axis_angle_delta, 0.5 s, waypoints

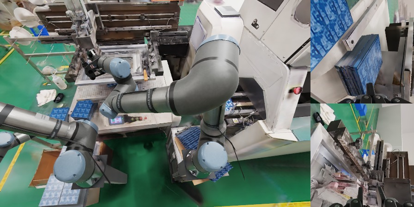R 515 279 549, 65 68 -34, 28 21 94, 24. L 351 648 159, 74 -51 -44, 37 -25 90, 0. Camera -92 -32 998, 55 -6 -83, -7 -100 2

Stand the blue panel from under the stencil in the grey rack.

right position: -14.0 -0.2 -7.7; rotation: -0.40 0.76 0.51 6.5; gripper: 2.4
left position: 0.0 0.0 0.0
